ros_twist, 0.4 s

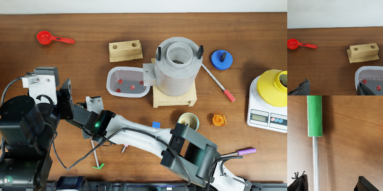R 226 219 56, 26 30 -92, 27 -94 -22, 34. L 262 250 355, 90 1 -43, 0 -100 -2, 44. Camera 30 33 898, 35 1 -94, 1 -100 -1

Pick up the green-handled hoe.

right_twist: {linear: {x: -0.001, y: -0.001, z: -0.002}, angular: {x: 0.01, y: 0.00, z: -0.01}}
right_gripper: {position: 0.034}
left_twist: {linear: {x: -0.001, y: 0.001, z: 0.001}, angular: {x: 0.00, y: 0.00, z: 0.00}}
left_gripper: {position: 0.045}
